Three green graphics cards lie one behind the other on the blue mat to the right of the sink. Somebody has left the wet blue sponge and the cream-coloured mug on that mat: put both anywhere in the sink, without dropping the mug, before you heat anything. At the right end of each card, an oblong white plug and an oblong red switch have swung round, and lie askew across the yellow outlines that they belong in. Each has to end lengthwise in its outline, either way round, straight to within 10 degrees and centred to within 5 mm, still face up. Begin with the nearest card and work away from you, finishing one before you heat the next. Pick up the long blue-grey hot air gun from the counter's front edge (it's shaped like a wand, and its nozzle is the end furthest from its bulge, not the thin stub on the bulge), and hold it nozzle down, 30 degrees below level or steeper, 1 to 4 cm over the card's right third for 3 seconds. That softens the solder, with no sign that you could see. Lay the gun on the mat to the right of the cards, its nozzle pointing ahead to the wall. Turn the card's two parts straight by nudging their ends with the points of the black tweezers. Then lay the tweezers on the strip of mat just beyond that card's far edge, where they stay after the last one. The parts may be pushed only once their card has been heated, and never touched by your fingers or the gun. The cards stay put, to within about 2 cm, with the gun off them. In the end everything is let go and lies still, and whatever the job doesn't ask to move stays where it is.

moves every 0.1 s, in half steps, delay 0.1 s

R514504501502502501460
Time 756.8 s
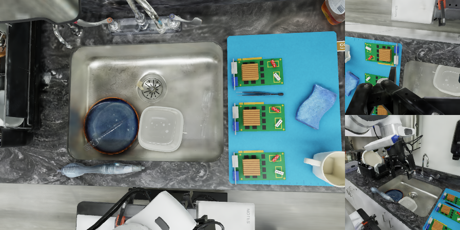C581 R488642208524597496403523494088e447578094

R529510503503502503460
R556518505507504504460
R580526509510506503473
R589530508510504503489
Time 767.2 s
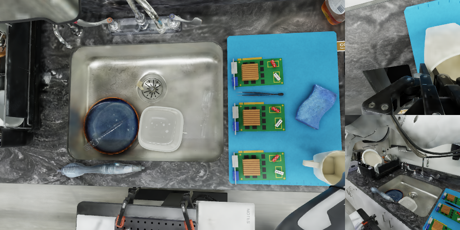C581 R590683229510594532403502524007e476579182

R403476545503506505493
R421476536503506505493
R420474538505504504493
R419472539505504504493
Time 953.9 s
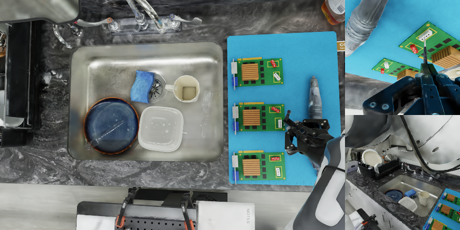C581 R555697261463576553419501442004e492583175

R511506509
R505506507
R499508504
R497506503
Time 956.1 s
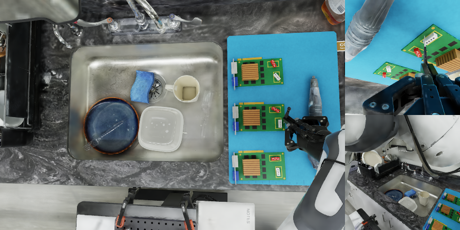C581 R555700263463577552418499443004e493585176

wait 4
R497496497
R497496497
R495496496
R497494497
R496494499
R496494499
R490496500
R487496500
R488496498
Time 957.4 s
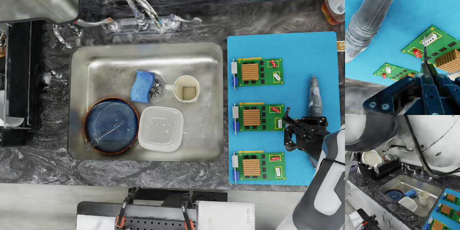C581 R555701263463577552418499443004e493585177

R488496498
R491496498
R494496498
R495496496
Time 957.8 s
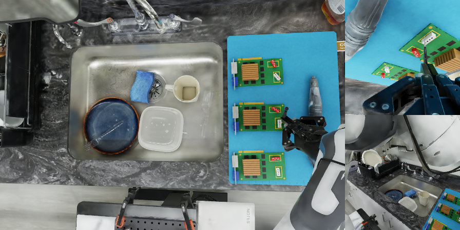C581 R554701263463577552418499443004e493585177

R497496497
R497496497
R498496499
hold
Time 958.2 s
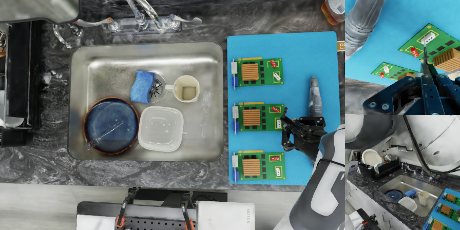C581 R554700263463577552418499443004e492584176

hold
hold
hold
hold
R503498503
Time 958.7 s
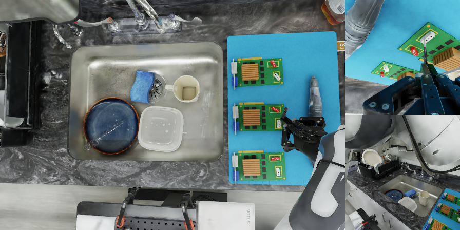C581 R553700263463577552418499443004e492584176

R506494505
R507488511
R509484515
R510482519
R512480526
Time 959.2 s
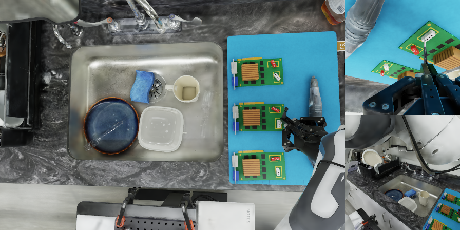C581 R554699263463577553418500443004e492584176

R512482533
R509484539
R507490542
R504494545
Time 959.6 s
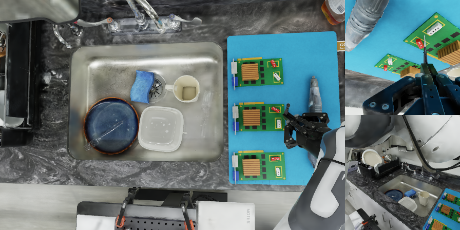C581 R554696266464576554418502442004e491584176

R502500548496502505496
R502504551496502505496
R501510552495502503496
R504516552495502503496
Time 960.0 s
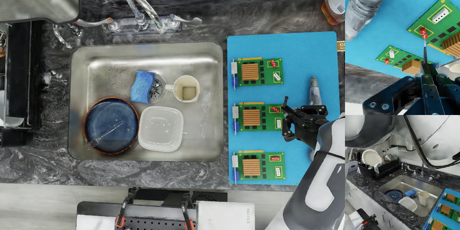C581 R552694270464576554419502442004e491584177

R505520551495504503496
R505522548495504503496
R506526544495504503496
R507528539496504505496
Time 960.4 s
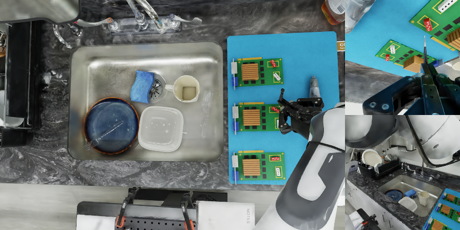C581 R550694275464576553419502442004e490585179

R509534533496504505496
R513538529496504505496
R514538527
R514536527
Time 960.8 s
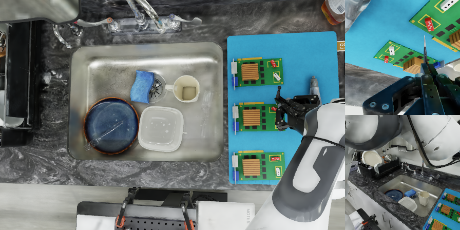C581 R549697277463577553419501442004e491586180

R508532525
R503528521
R503522515
R501516508
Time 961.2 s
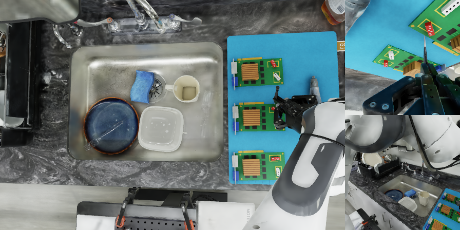C581 R549699277463577553418500442004e491587181

R502510501
R501506498
R501504498
hold
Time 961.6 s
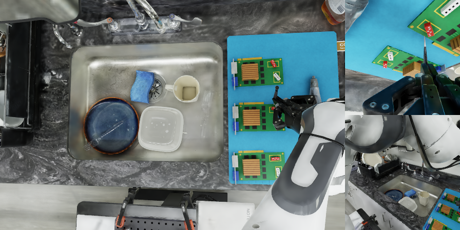C581 R549700277463577553418500443004e491587181

hold
hold
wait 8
R496502499
R491504495
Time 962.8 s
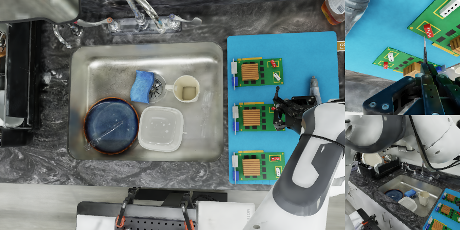C581 R549700277463577553418499443004e491587181

R490504497
R491502498
R493498499
R496498499
R494496498
R494496495
R492498494
R490498490
R490498490
R490498490
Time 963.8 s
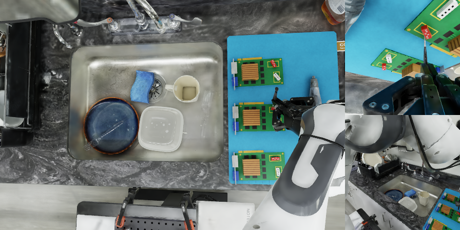C581 R548701276463577553417499444004e491587181

R492498491
R494498492
R495498493
R495498493
R495498493
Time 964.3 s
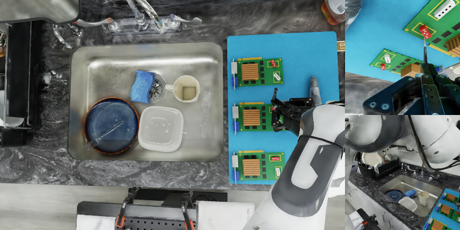C581 R547701276463576553417498444004e491586181

R497498495
hold
hold
hold
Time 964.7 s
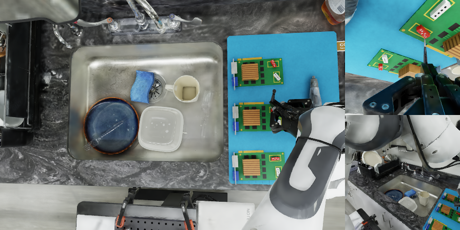C581 R547701275463577552418499443004e491586180

R503498503
R503498503
R503498503
R503498503
R503498503
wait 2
R497502503
R493502505
R489502507
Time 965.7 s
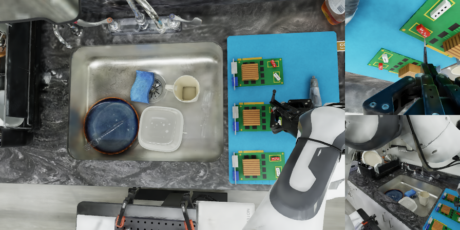C581 R547700275463577553418499443004e490585180

R486500507
R489494501
R491488495
R495484488
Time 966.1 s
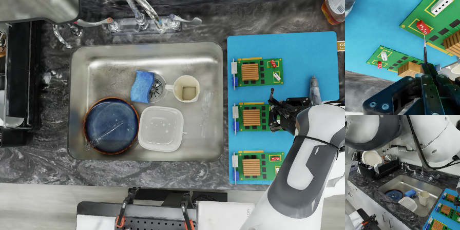C581 R546700276463576553418500443004e490585180

R498480480
R503482474
R507482469
R510486466
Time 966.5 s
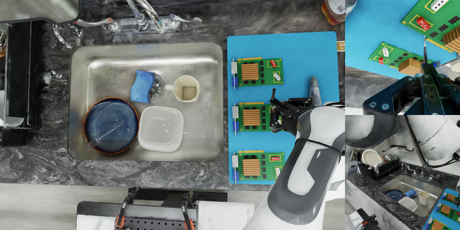C581 R546697275464576554418501443004e490584179

R508490465
R505494465
R501496467
R497500469496496502496
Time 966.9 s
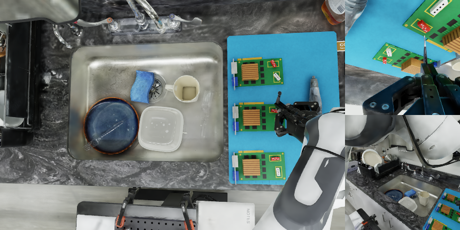C581 R549695273465576555417501445004e490583177

R491502470496494502496
R489504473496494502496
R486504476496496502496
R489506478496496502496
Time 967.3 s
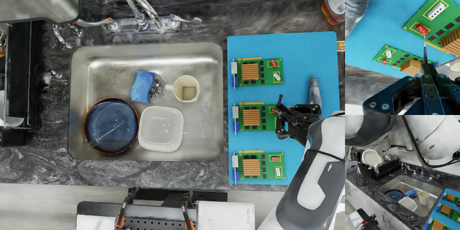C581 R549695271465576555417501444004e490583176

R491506480496496502496
R498512483
R501514486
R505518488
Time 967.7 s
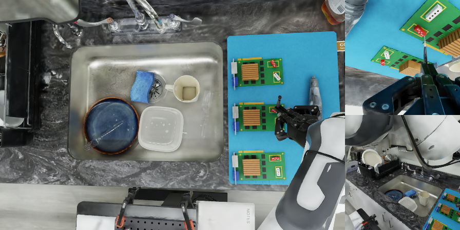C581 R549696270464576555417501444004e490583176

R506522489
R509528492
R509532495
R509532495
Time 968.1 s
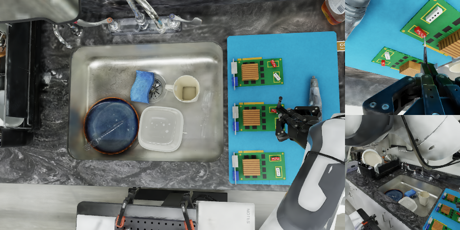C581 R550696270464576555417501444004e490583176

R510528498
R508524499
R510520500
R510518500
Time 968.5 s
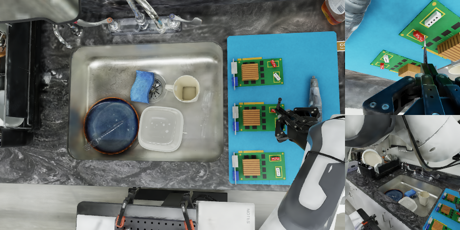C581 R549698269464576554417501444004e491583176

R510518500
R509516502
R507512504
R505508504
hold
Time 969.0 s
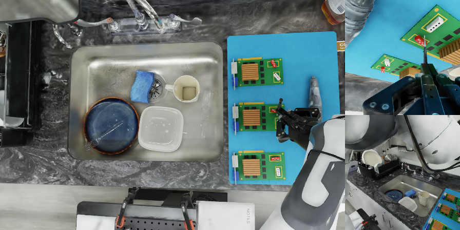C581 R551700269463576554417500444004e492585177

hold
R496496499
R495496496
R495496496
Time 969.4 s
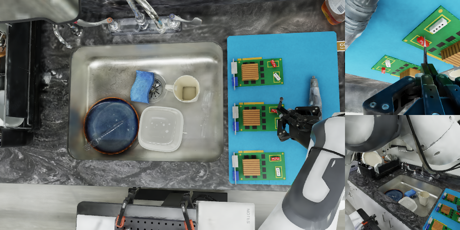C581 R551700270463576553418500443004e492586178

R498496496
R498496496
R497496497
R497496497
R497496497
R499498502
R501502506
R503504513
R503506518
R505506519
R509506520
R512508523
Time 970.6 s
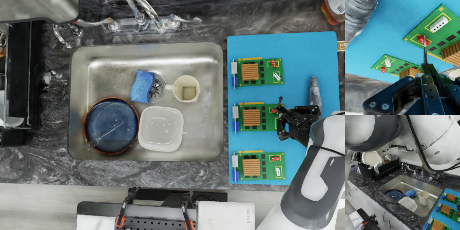C581 R551700270463576553418500442004e492586179

R510506516
R505504509
R504506508
R503508505
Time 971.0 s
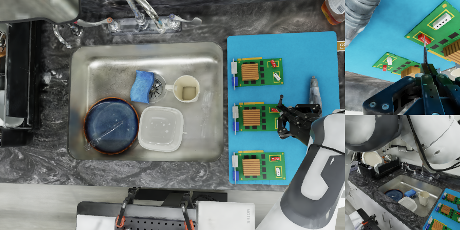C581 R551699271463576553418500442004e492586179

R503508505
R502508507
R503508505
R503508505
R504508508
R504506508
R504506508
R503504505
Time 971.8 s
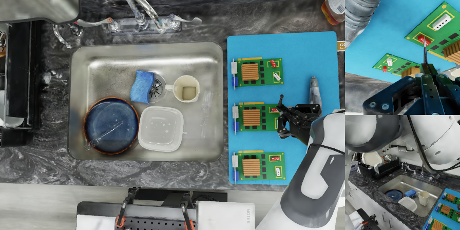C581 R551700271463577553418500443004e492586179

R502502504
hold
hold
hold
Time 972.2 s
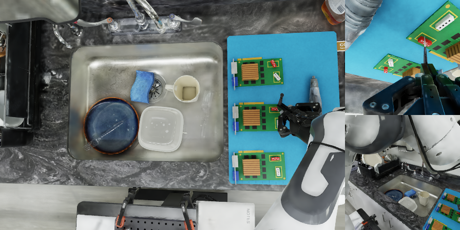C581 R552701272463577553418499443004e493587180

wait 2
R502494491
R501488486
R502482481
R502474476
R498466480
R493460486
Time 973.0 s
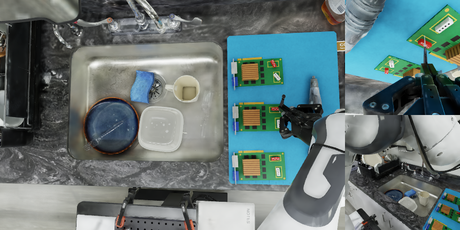C581 R553700271463577552418499443004e493587179

R488458495
R487460503
R487468503498498496496
R486474501497496495496
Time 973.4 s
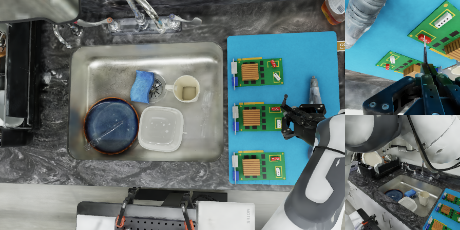C581 R553697271463577553418500443004e492586178

R485480503491490485496
R483484504489486478496
R482488509485480467496
R483492512483478460496
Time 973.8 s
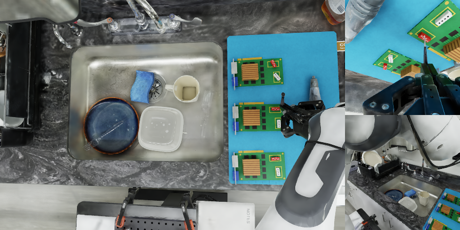C581 R552697272465581547422502438004e491585179

R484494510483476458496
R484496507482474456496
R486498501482474456496
R484498497480474458496
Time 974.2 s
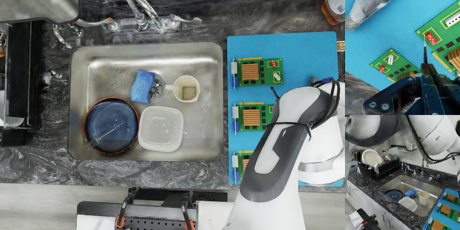C581 R551698276477591534432510427004e487584182

R484498494482474459496
R482498493482474459496
R482500493483474458496
R481498492483474458496
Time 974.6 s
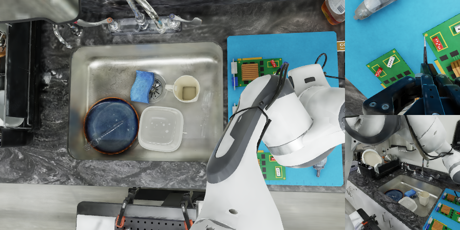C581 R550700278492597522447515417004e482584186

R481498492483474458496
R479498491482472459496
R481498492482472459496
R482498493482472459496
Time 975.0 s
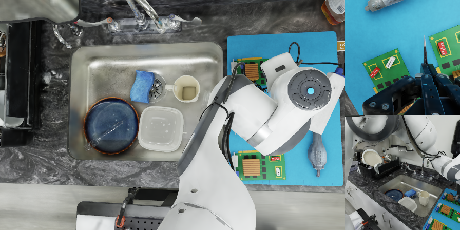C581 R549701280511599512463515409004e476584189

R484500494482472459496
R484502497483472460496
R486506499483472460496
R487508503483472460496
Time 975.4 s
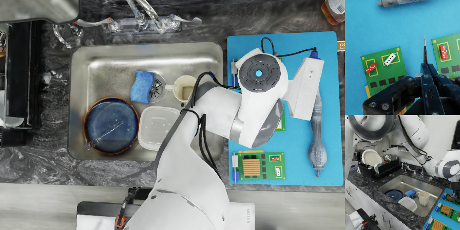C581 R547701281531595504479511403004e470584191

R489514504483472460496
R489518504482472462496
R490530502487476469496
R494536501491482477496
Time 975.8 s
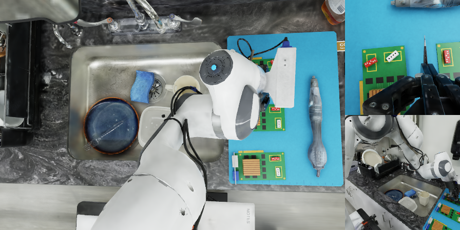C581 R545703283549587500494504400004e464586195

R498538496493486484496
R501524493498492490496
R504518493499494494496
R502512494
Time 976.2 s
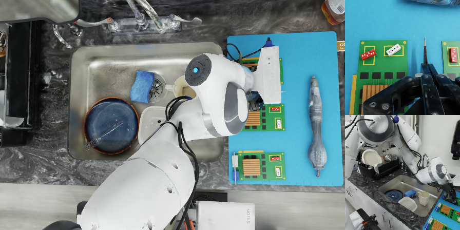C581 R545709284556583500500500400004e460590200

R502510494
R501512493
R499514494
R501510496
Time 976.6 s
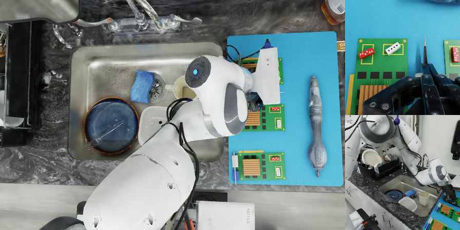C581 R545711284556583500501499400004e460591201

R501508496
R501506496
R501502496
R503498497
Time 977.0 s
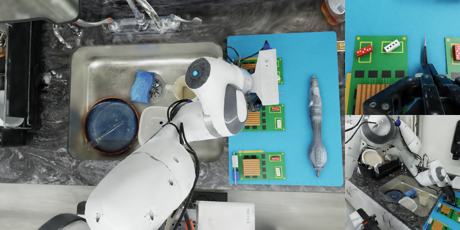C581 R545713284556583500501499400004e460592202

R503498497
R503498497
R503498497
R501498496
R498500493
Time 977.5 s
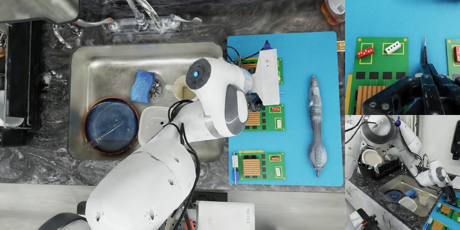C581 R545713284557582501502500400004e460592202

R495500493
R495500493
R495500493
R497500495
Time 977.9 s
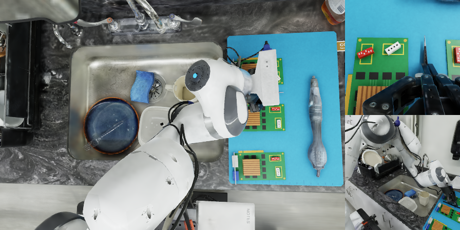C581 R545713284557582502502500400004e459592202

R497500495
R497500495
R497500495499500502516
R497500495497500500516
R497500495497500500516
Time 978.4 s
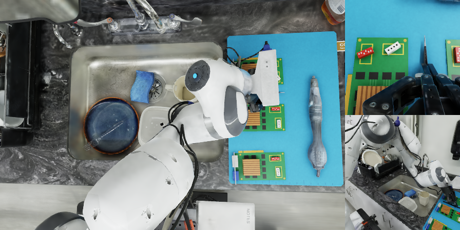C581 R545713284557582501502500400010e459592202

R497498497500500500505
R499496502
R499496502
R499496502
R499496502
R499496502
R499496502
R499496502
R500496500
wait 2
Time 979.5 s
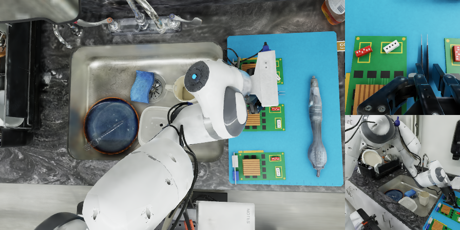C581 R545713283557582501502500400020e459592202

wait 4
R494488501
R487474500
R478448498500502500500
R467426493500504503500
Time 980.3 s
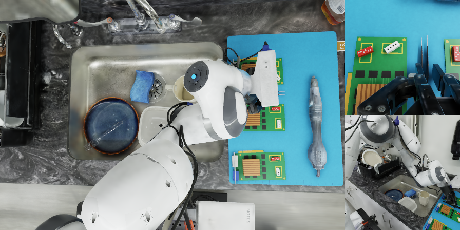C581 R544711283557582502502501400020e459590200

R472422487506512508500
R480428481510518513500
R500454472516526521500
R514480467522532526500
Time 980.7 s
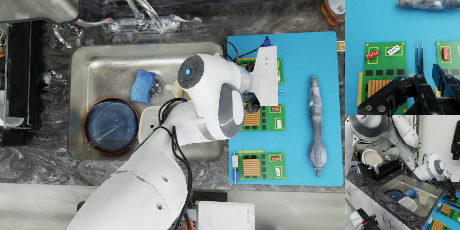C581 R542700283556583501497504400020e459585195

R525498466524536530500
R533506470526538532500
R533506475529536531500
R534504481530534530500
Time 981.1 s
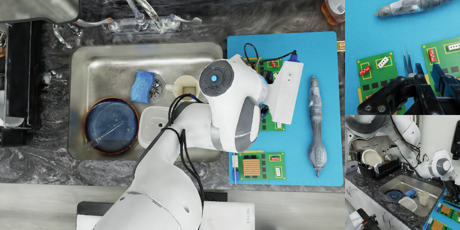C581 R546698276545589501476513404020e463581190

R532502483530534530500
R532500483530532530500
R532498483530532530500
R534498481530532530500
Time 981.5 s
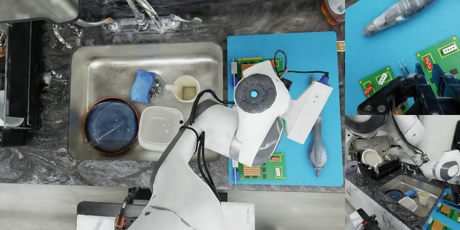C581 R551698272533594506455521413020e468580187

R534498481531532528500
R535498482531534528500
R535498482531534528500
R538498482530534527500
